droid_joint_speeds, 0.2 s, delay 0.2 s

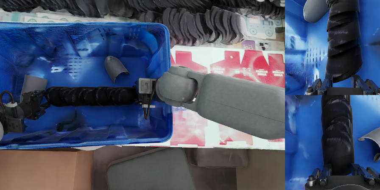R joints 41 78 -108 71 87 -27 -22, 600 26 87, 18 30 -94, 96 -24 11, 41. L joints -41 -54 125 -57 -40 -26 21, 669 327 89, 40 -38 -83, -84 21 -50, 37. Camera 462 98 823, 17 -14 -97, -27 -96 10

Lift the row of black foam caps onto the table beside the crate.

[0.35, -0.11, 0.08, 0.18, 0.08, -0.16, -0.14, 0.56, -0.36, 0.10, -0.01, -0.09, -0.12, -0.12, 0.35, 0.60]
